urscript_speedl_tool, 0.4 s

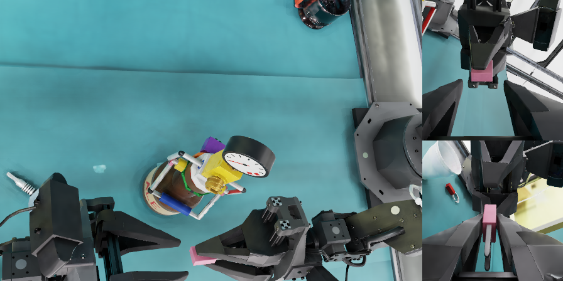R 205 527 1, -99 4 -11, -9 -87 48, 9. L 167 524 -4, 99 -2 10, 8 -50 -86, 35. Camera 696, 36 90 23, 93 -37 0

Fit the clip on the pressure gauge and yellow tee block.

speedl(in_tool([0.000, 0.000, 0.000, 0.00, 0.00, 0.00]), a=5) # right
rq_move(255) # right
speedl(in_tool([-0.002, -0.001, 0.028, 0.00, 0.00, 0.00]), a=5) # left
rq_move(127) # left
